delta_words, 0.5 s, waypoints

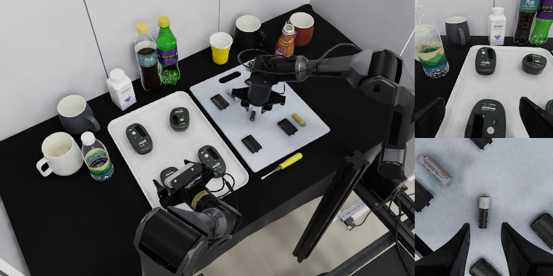R 138 888 714, 3 97 25, 98 2 -18, 36. L -88 862 480, -57 38 73, 79 0 61, 86. Camera 952, 0 83 56, 100 0 0

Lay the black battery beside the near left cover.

R left 8 down 6 away 1 tipaway 1 cw 4 tipright 1 open 1 L left 3 up 18 away 9 ccw 1 open 1
